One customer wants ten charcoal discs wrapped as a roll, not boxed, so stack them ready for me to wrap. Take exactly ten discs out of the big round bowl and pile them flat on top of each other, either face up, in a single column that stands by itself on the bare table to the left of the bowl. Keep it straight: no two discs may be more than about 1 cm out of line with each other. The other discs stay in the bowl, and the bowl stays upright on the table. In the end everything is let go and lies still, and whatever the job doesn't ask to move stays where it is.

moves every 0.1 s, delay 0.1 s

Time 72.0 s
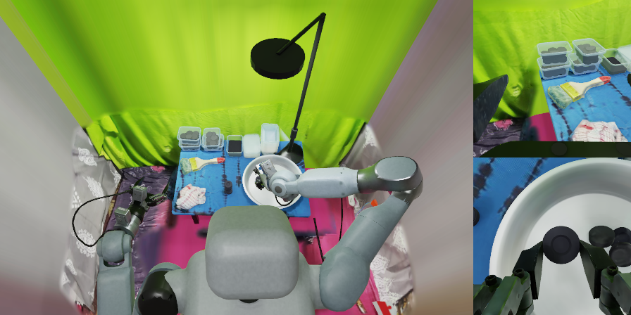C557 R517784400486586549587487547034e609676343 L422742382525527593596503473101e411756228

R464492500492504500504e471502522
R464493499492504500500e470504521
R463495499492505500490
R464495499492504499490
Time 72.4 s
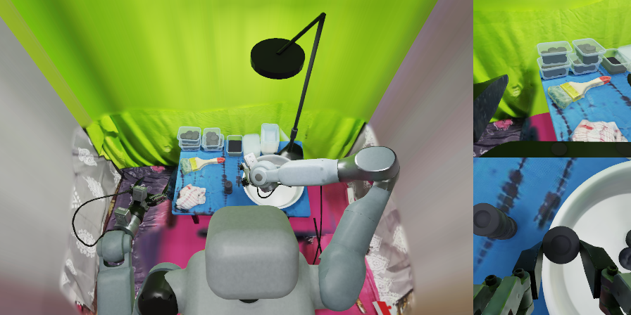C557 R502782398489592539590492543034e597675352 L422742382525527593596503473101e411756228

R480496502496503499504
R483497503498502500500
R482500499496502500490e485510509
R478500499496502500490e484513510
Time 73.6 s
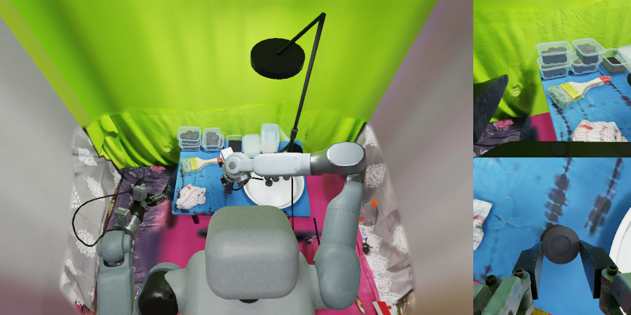C557 R486782397492595530592495539034e582683360 L422742382525527593596503473101e411756228

R497504500500500500516e500511501
R500502500500501500516e502509500
R500501500500501500512
hold
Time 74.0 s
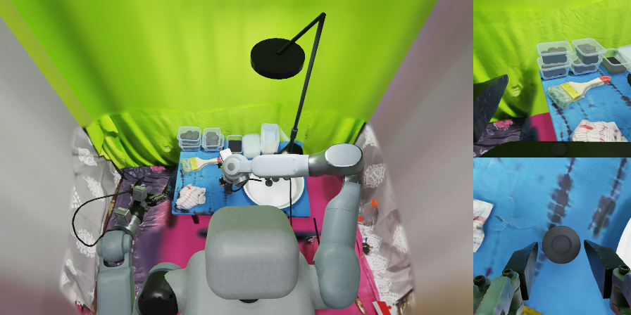C557 R485783397493595530592495539048e582685360 L422742382525527593596503473101e411756228

hold
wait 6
R503492498
R505483495
R518482499500498499500
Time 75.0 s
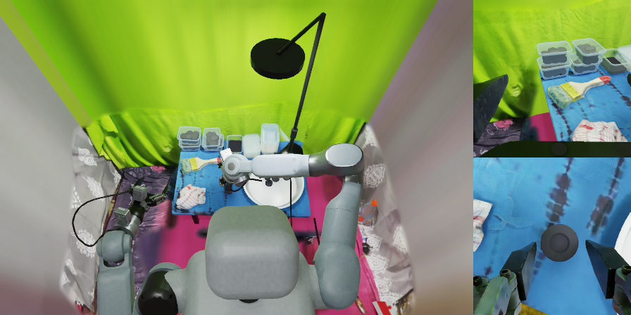C557 R487781396493595530592495538048e584685359 L422742382525527593596503473101e411756228

R529487503500496497500e525498490
R529493505501497497500e522501491
R527500505501497497500
R530505506500496496500
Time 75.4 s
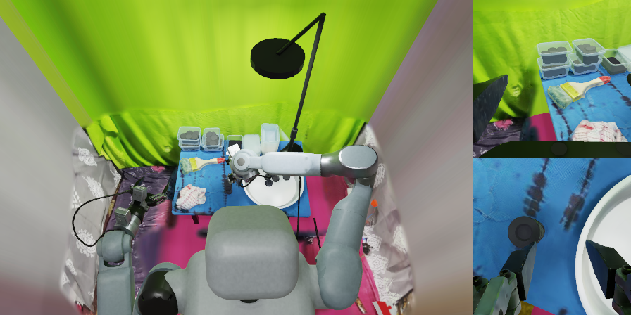C557 R497778398495595530590491543048e591683356 L422742382525527593596503473101e411756228

R536508510500496495500
R523505506500497497500
R523506507500498497500
R528509509501496496500e507486494
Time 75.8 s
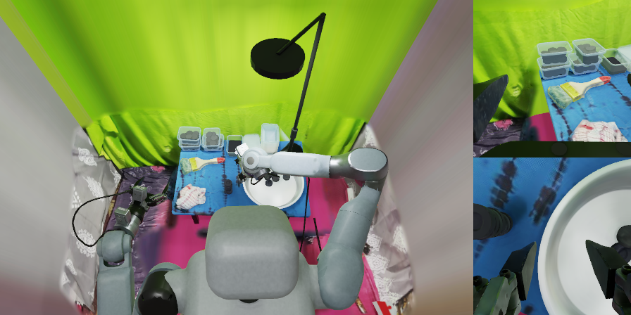C557 R508780401499595531587486548048e597682353 L422742382525527593596503473101e411756228

R536512511501497495500e509483492
R526507507500498495500
R523507507500498496500
R523508509500497497500e503488496
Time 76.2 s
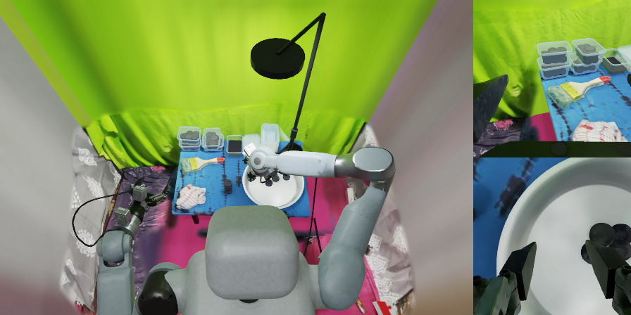C557 R518784405503595532584480551048e599678351 L422742382525527593596503473101e411756228

R526510508500498497500e501484496
R522507508501498496500
R517506506501498497500
R513506504e496486499
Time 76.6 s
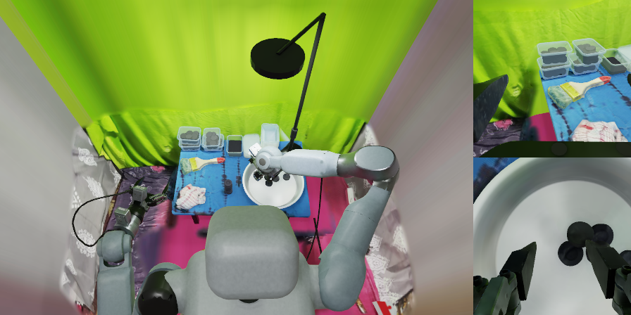C557 R526787408506594533581476554048e599674350 L422742382525527593596503473101e411756228

R511506502e492481499
R511502504
R510502504
R508503503500499499500e491486500
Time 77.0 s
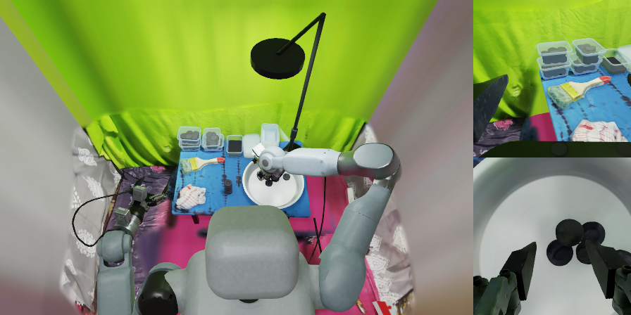C557 R529789410506594533581476554048e598670350 L422742382525527593596503473101e411756228

R508504502e487481501
R509502503
R507501503
R502500501e495495501
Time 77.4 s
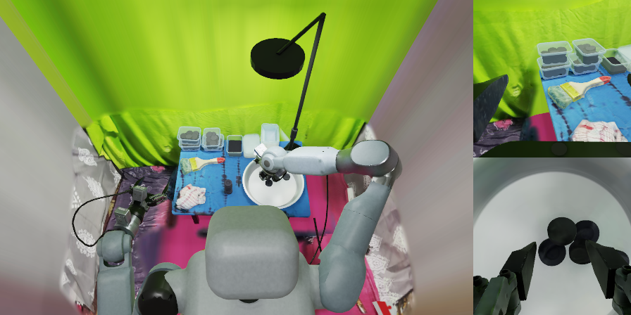C557 R531790410507594533580476555048e596666350 L422742382525527593596503473101e411756228

Re495495501
hold
hold
hold
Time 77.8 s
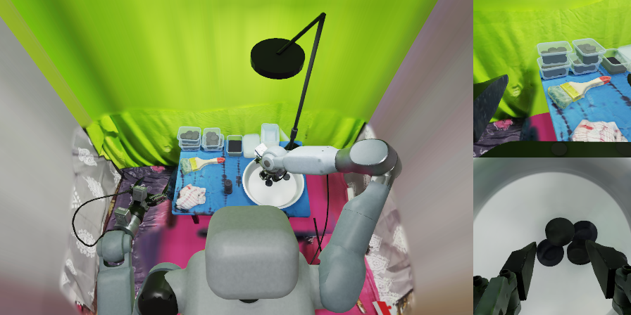C557 R532790410507594533580475555048e594665350 L422742382525527593596503473101e411756228

hold
R501506501
R501512503
R501517504e482497508
R501518505e477494509
R504514506
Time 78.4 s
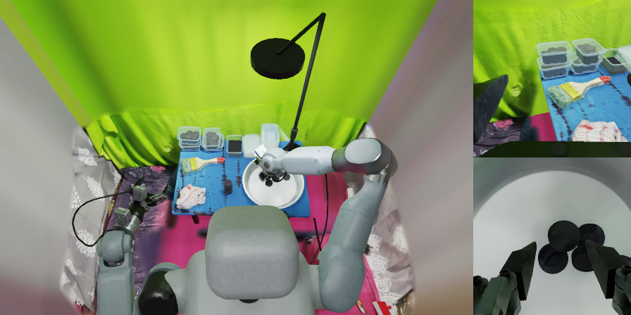C557 R531796411506594532580476555048e591665352 L422742382525527593596503473101e411756228

R505511505
R502510503e486498505
R500510503e483495506
R502505503500500498479
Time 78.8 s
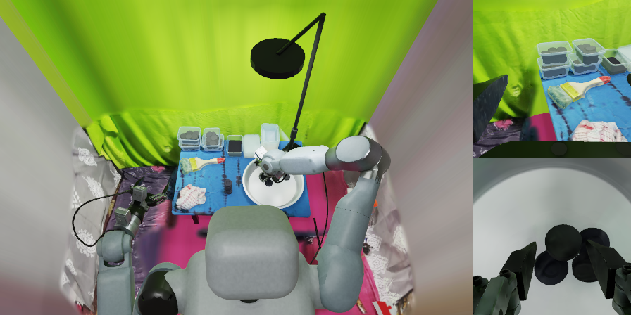C557 R531800413506594533580476555048e586665353 L422742382525527593596503473101e411756228

R503501502500500499479
R501500500500500500484
R501500500500500500493
R500500500500500500493
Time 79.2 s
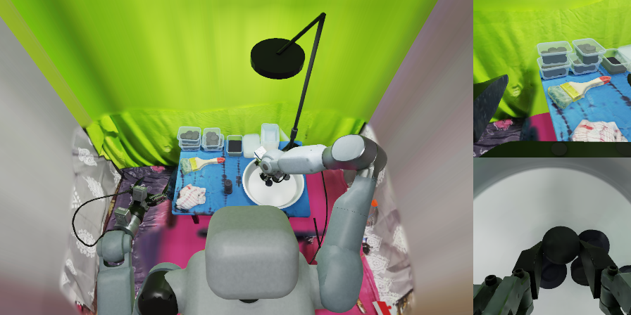C557 R532800413507594532580476555034e585663354 L422742382525527593596503473101e411756228

R500500500500500500493
R500495500
R500490500
R500483500
R499478500e495479493
R499476501e492476492
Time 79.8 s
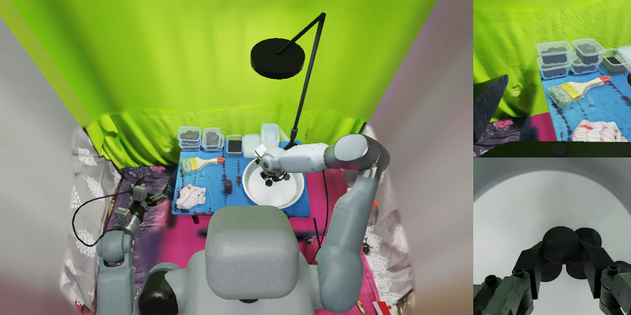C557 R532795413507595532580476554034e585660352 L422742382525527593596503473101e411756228

R500476501
R501486500
R499495499
hold
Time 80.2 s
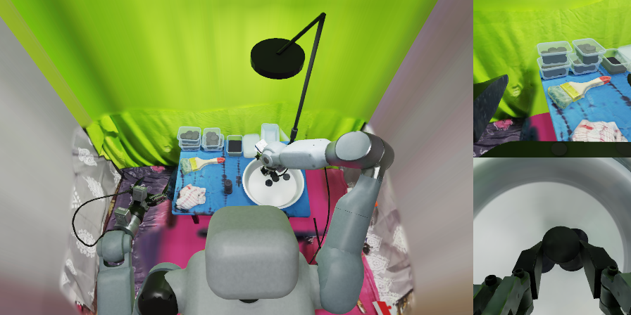C557 R532788414507594533580475554034e583654350 L422742382525527593596503473101e411756228

hold
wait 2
R491497497501499502490
R482494494502497504490
R472491491504494508490
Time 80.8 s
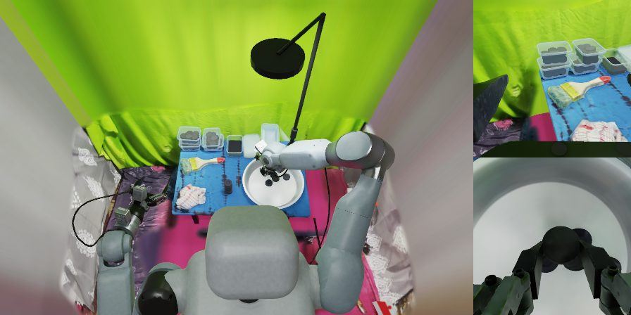C557 R529788412504594534580477555034e584654349 L422742382525527593596503473101e411756228

R467490489506491511504e512495492
R476493490504493509500e508495494
R476494489504493508490
R471492490507492511490
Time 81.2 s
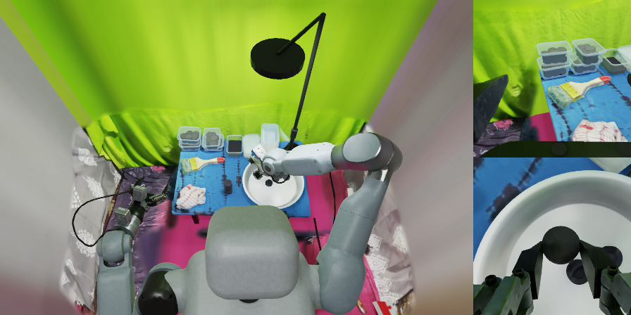C557 R518784409487591540577483562034e588653347 L422742382525527593596503473101e411756228

R475495489504494509490
R475496488503494509504
R468493490506492511500e519516499
R476496489504493509490e517516499
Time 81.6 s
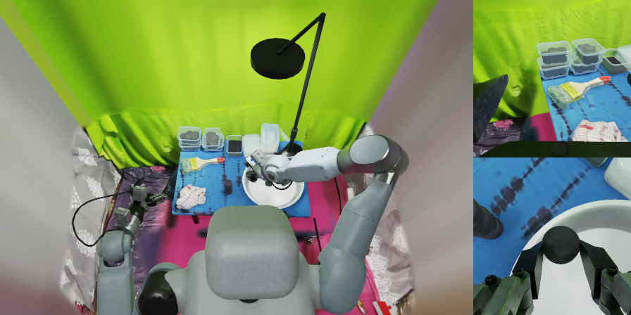C557 R506780405470584545572489569034e593655346 L422742382525527593596503473101e411756228

R475497487504493509490
R469494489506492511490
R475497488504494509504
R480500490502496506500e506515503
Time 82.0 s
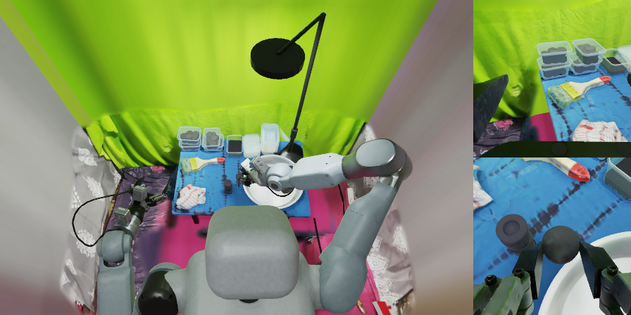C557 R497778401455576547566493575034e597660346 L422742382525527593596503473101e411756228

R480499492502496505490e504515504
R480499493502496505490
R484500494502497505490
R487500495502498504504
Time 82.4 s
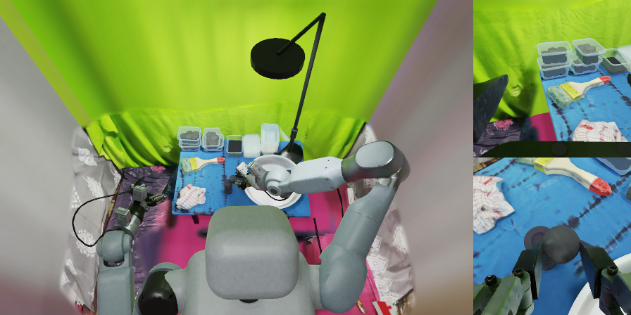C557 R490777398447571547563496578034e598664348 L422742382525527593596503473101e411756228

R492501496
R494503497500499500490
R494504498
R495506499
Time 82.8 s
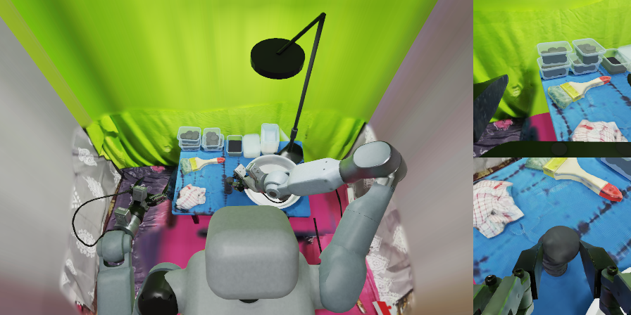C557 R487778396446570546562496579034e597666349 L422742382525527593596503473101e411756228

R496506500501500500504
R495506500
R497504500500500500490
R499502500500500500515e502506501
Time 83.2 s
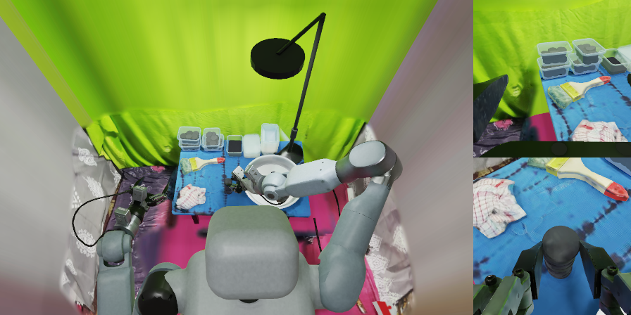C557 R485780397446570547562496579034e596668350 L422742382525527593596503473101e411756228

R500502499500500500515e503505500
R500502500500500500512
hold
hold
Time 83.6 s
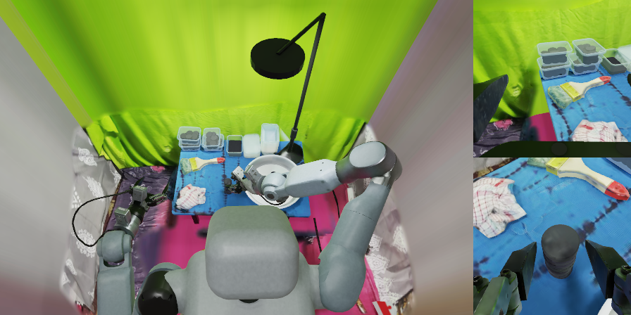C557 R485780396446570546562496578048e597668350 L422742382525527593596503473101e411756228

hold
R505494497
R511489493
R523489493499495497500
R533493495497490493500
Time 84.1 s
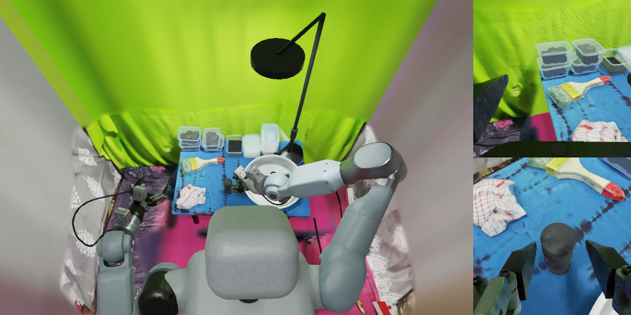C557 R489778393445571544559496581048e600666347 L422742382525527593596503473101e411756228

R527495502499494494500
R527499508499494494500e513495488
R532505504497489491500e512496489
R526502510499493494500
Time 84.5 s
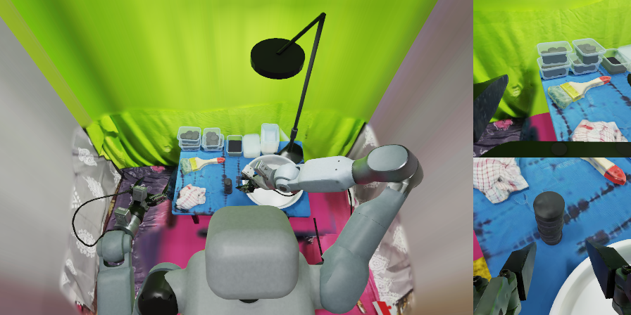C557 R501778393448578533546493589048e605661342 L422742382525527593596503473101e411756228

R525503511499493494500
R531509507497489491500
R526506510498493493500
R525506512499493493500e498499501
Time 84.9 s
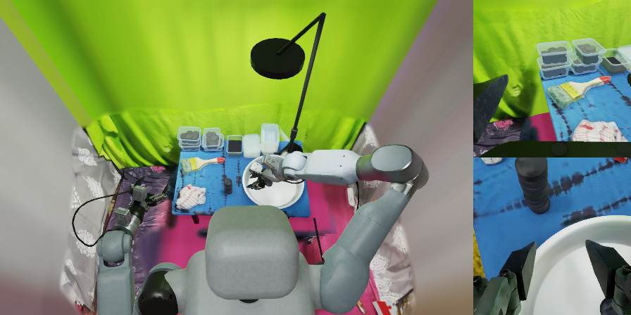C557 R510780397451584525535492593048e605659341 L422742382525527593596503473101e411756228

R530510509497489491500e496501504
R524507510498493494500
R524508511498493494500
R528512508497489492500
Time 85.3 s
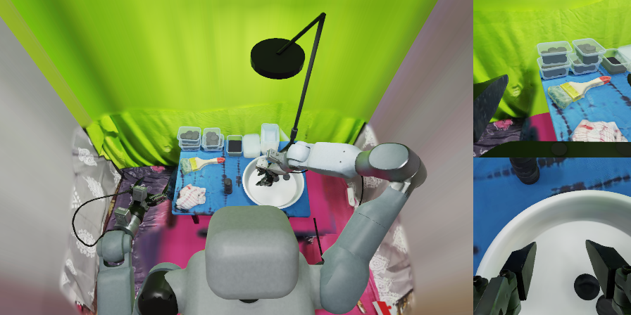C557 R519783398457589516520493598048e603659342 L422742382525527593596503473101e411756228

R524509510499493493500
R520508510499494494500
R519509506498492494500
R520509509499494494500e494506507
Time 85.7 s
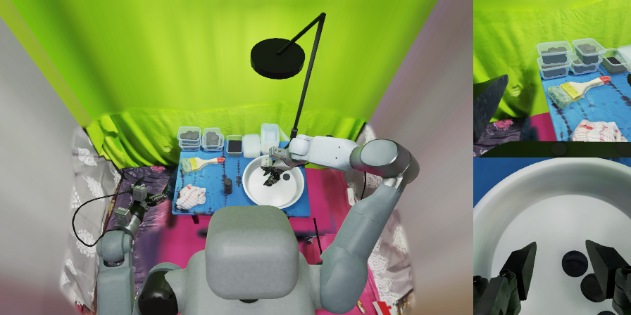C557 R528787401464593509507493600048e599659345 L422742382525527593596503473101e411756228

R516507507499495495500e497507505
R508504503499497498500
R506503504
R507504503499499499500
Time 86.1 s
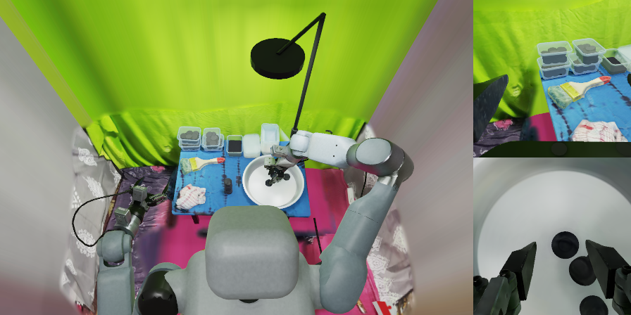C557 R532789403467594506502494600048e597660346 L422742382525527593596503473101e411756228

R508504503
R508504503500499499500
R508504502500498499500
R508505501
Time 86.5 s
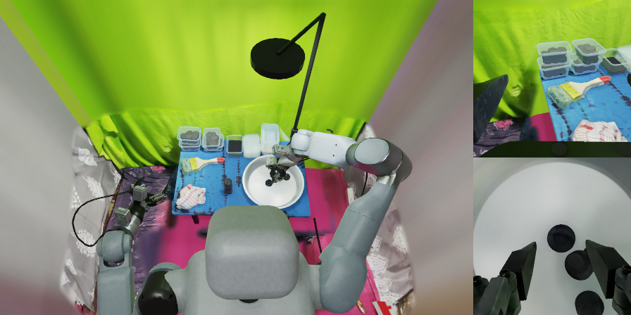C557 R535791404469595505499495600048e597661347 L422742382525527593596503473101e411756228

R506504502
R503502500
hold
hold
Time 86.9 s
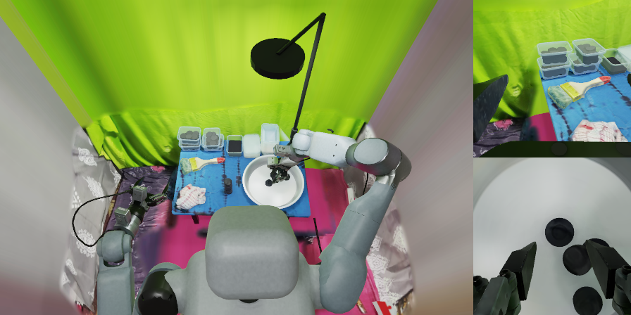C557 R536792405469595505499495600048e597662348 L422742382525527593596503473101e411756228

hold
R499506500
R497512500
R495517500
R493517500499500500500
R494514500
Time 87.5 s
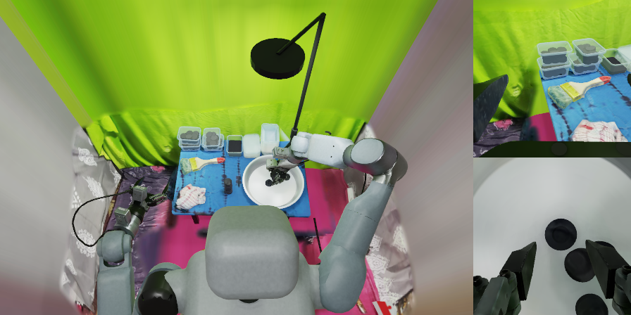C557 R535797404469595504499495600048e596665349 L422742382525527593596503473101e411756228

R495511501
R496509501
R495509501
R497505501500500500479
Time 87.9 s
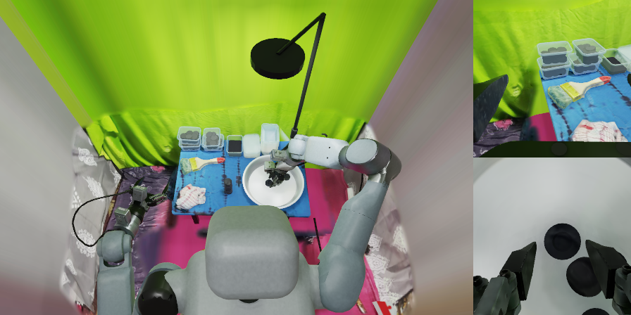C557 R534801404470595504499496600048e594668351 L422742382525527593596503473101e411756228

R498501501500500500479
R499499501500500500485e504503499
R499499501500500500493e504503499
R499500501500500501493
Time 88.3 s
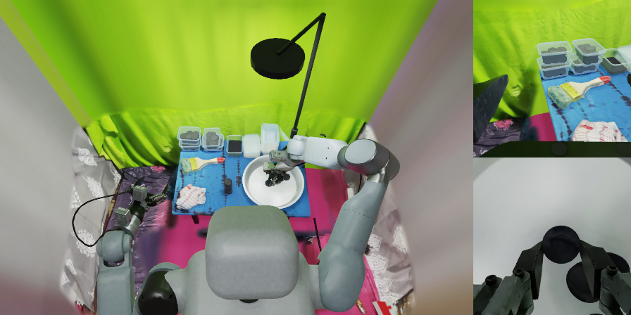C557 R533802404470595504499496600033e594669351 L422742382525527593596503473101e411756228

R500500500500500500494
R501496500500500500504
R501491500
R500482500
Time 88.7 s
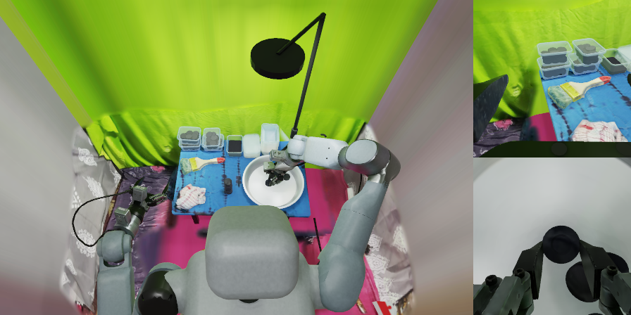C557 R534800404469595504499496600033e595668351 L422742382525527593596503473101e411756228

R500477500
R499475501
R499476501
R499486500
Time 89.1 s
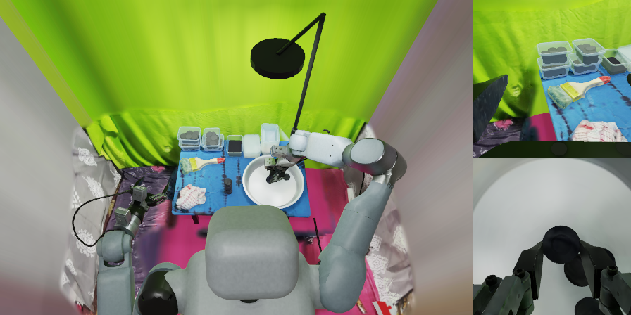C557 R534792404470595504499496600033e596664349 L422742382525527593596503473101e411756228

R499495500e506501497
Re505504499
hold
hold
